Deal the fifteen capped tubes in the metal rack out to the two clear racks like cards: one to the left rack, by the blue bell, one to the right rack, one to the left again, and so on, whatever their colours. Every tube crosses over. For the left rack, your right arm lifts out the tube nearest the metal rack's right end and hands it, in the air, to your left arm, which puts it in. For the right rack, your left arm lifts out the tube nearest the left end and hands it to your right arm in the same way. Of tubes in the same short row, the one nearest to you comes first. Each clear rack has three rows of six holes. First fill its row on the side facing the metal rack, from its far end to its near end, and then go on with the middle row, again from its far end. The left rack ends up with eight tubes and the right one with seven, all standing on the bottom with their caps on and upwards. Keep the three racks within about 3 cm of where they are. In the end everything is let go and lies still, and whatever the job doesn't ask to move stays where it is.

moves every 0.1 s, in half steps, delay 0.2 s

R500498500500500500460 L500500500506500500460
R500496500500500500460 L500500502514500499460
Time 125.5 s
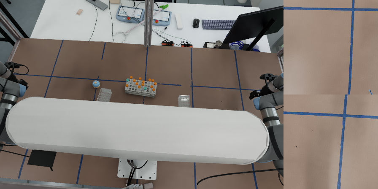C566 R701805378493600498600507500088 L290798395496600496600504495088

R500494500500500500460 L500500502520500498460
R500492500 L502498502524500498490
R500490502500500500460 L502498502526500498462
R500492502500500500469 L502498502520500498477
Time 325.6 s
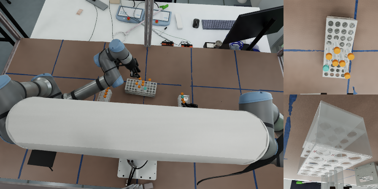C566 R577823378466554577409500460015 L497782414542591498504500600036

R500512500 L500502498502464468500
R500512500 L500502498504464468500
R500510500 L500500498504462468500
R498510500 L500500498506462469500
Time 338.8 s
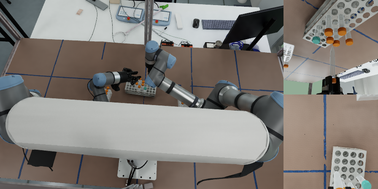C566 R516798425500600499493499400021 L497784414573554542450500586036

hold
hold
hold
hold
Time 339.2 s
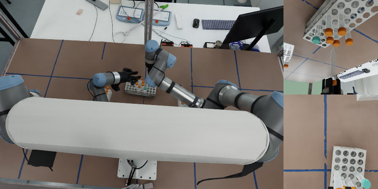C566 R516798425499600500493500400021 L497784414573554542450500586036

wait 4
R496496496500496498490
R483478491500482498490
R463452485502464500490
R442424474500444500490
R425398466502428500490
R419384460500418500490
R420380456500416500490
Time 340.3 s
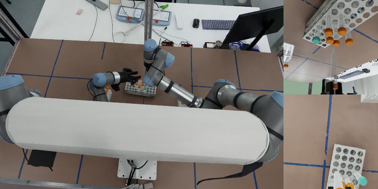C566 R511792423500600500509500400021 L497784414573554542450500586036

R429390457500422500490
R445412464500438500490
R464440475500458502490
R479462484500474502490
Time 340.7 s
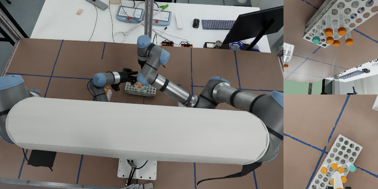C566 R502779419500600500541500409021 L497784414573554542450500586036

R487478491500486502490
R491488493500494500490
R494492494
R496494496
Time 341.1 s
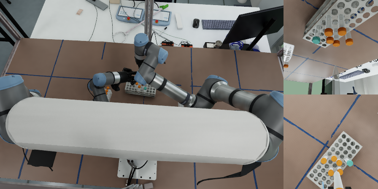C566 R500775417500600500550500414021 L497784414573554542450500586036

R498496496
hold
hold
hold
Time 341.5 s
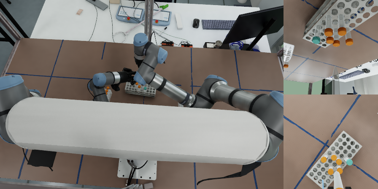C566 R500774417500600500551500414021 L497784414573554542450500586036

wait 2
L506492504
L513482507
L521474510
L525464514
L523468512
L517474509
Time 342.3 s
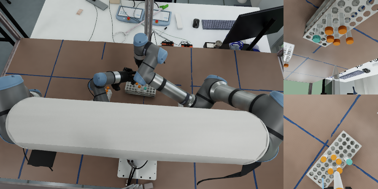C566 R499774416500600500551500414021 L499782415573554542450500587036

L511482507
L506488504
L502492504
L502494502
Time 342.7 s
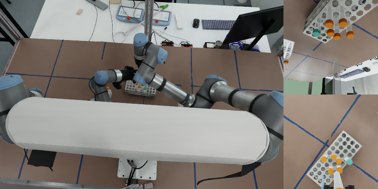C566 R499774416500600500551500414021 L500780416573554542450500587036

L502494502
L500496502
hold
hold
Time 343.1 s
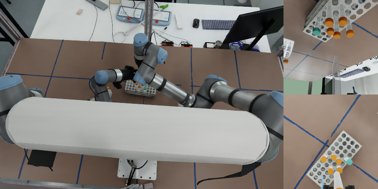C566 R500774416500600500551500414021 L501779416573554542450500586036

hold
hold
L500502498498500500464
L500502498498500500464
L500502500498500500464
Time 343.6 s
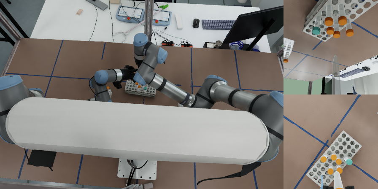C566 R500774416500600500551500414021 L501779416573554542450500586036

hold
L500500500500500500478
L500500500500500500485
L500500500500500500485
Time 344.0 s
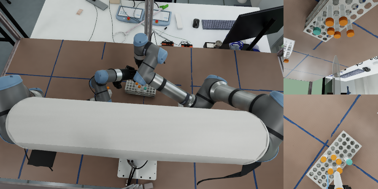C566 R500774416500600500551500414021 L501779416573554542450501586015

L500500500500500500485
R500500502500500500515
R500500502500500500515
R502488502500500500515
R504476504500500500515
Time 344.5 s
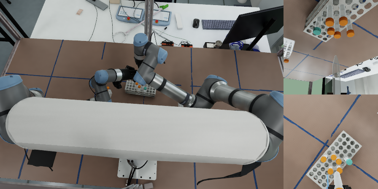C566 R500774416500600500551500414021 L501779416573554542450501586015

R504478504500500500514
R500480502
R498484500
R498490500
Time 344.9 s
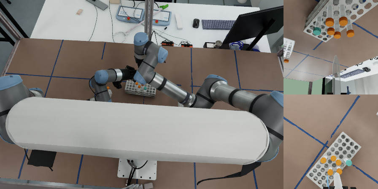C566 R500772417501600500551500414036 L501779416573554542450501586015

R498492498
R498494498
R498496498
hold
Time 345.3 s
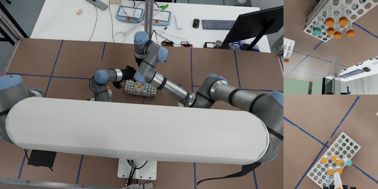C566 R500771417500600500551500414036 L501779416573554542450501586015

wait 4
L492512495500498500490
L466540480498492500490
L425580458498484500490
L378620429496476500490
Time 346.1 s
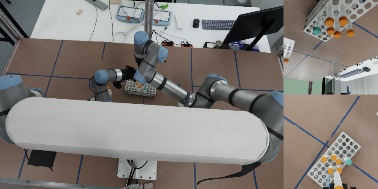C566 R500771417500600500551500414036 L500780416573554542449501586015

L328646401496468500490
L353618415496472500490
L322616401498468500490
L295604391498466500490
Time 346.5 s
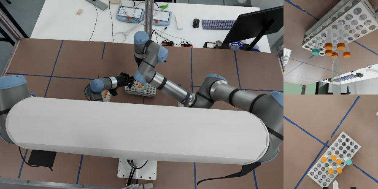C566 R500771417500600500551500414036 L485794408568555549440502580015

L331578413500474500490
L306566404500472502490
L298546407502472502490
L293530410504470502490
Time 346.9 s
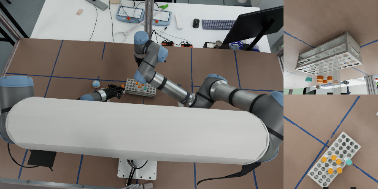C566 R500771417500600500551500414036 L463806396561555557431502572015

L305514421504474502490
L347502441504480500490
L397496462502486500490
L440496478502492500490
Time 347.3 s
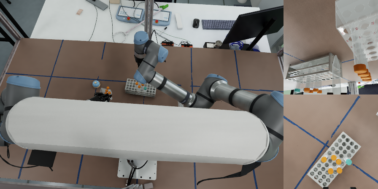C566 R500771417500600500551500414036 L440809386554555564423501564015

L469498488
L485500493
L494500496
L496500496
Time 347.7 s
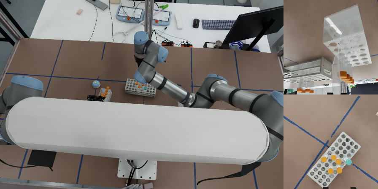C566 R500771417500600500551500414036 L433809384551554567421500561015

hold
hold
hold
hold
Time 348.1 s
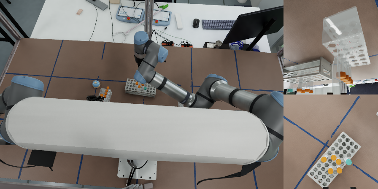C566 R500771417500600500551500414036 L432809383551554567421500561015

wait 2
R508508497500514500500 L500512504
R514518495500526500500 L498522506
R519524492500540500500 L498534506
R523528490500548502500 L498540506
R525530488500552502500 L500544504
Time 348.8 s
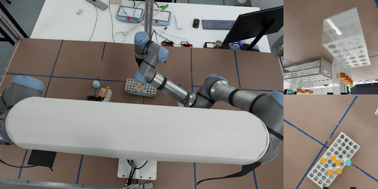C566 R501772417500600500545500411036 L432810384551554566421500561015

R525530488500554500500 L500544504
R519524491500542500500 L500534502
R517522491500542500500 L500532502
R517520493500544500500 L500530500
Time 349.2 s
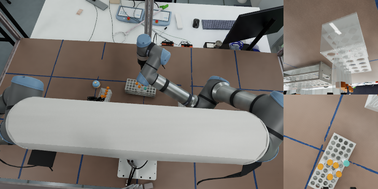C566 R504776415500600500525500403036 L432815384551554566421500561015

R517520493500548500500 L500530500
R517520493500552500500 L502530500
R514516495500540500500 L502524500
R512514495500540504500 L502522500
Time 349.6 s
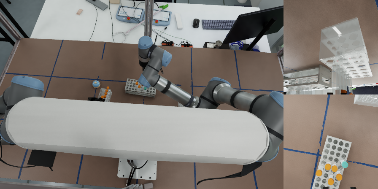C566 R507779414500600500506500400036 L432819384551554566421500561015

R510514495502540506500 L500522500
R510512495503542516500 L500522500
R508512495504542524500 L500522500
R508512495506542530500 L500520500
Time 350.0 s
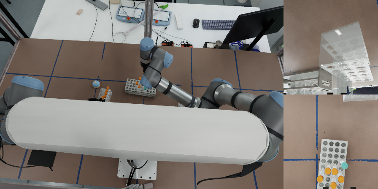C566 R508781414499600500489500401036 L432821384551554567421500561015

R508508497509542535500 L500518500
R508506499511540537500 L500516500
R508506499513540537500 L502516500
R506504500515540537500 L502514502
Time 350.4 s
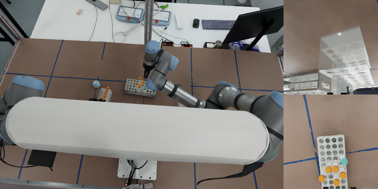C566 R509783413486599504471500404036 L432823384551554566421500561015

R506502500515540537500 L502514502
R504502500517540537500 L502512502
R502502498519540535500 L500512500
R502502498521540535500 L500510500
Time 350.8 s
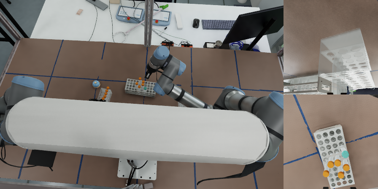C566 R510784413473595514455500410036 L432825384551554566421500561015

R502500500523540534500 L500510500
R502500500525530536500 L500510500
R502498500527522540500 L500510500
R502498500529514542500 L502510502
